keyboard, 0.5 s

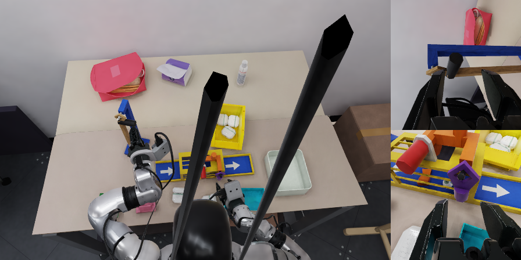R 104 936 318, -28 47 84, 94 -2 33, 37. L -178 763 418, -26 22 94, 16 97 -18, 43. Camera 1004, 0 87 49, 100 -1 0

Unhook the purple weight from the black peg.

R> x1 L> a2 f7 w10 i4 q8 j5 x1
